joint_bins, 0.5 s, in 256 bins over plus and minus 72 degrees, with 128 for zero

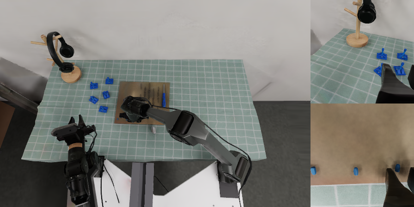R joints 63 140 -111 0 63 62, 228 128 21, -1 0 -100, -1 -100 0, 19. L joints 17 1 -1 1 21 0, 169 355 206, 90 31 -31, 32 -95 -2, 26. Camera -39 16 910, 38 1 -92, 3 -100 0

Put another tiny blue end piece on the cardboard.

118 110 158 129 117 137 51 128 128 128 128 128 128 67
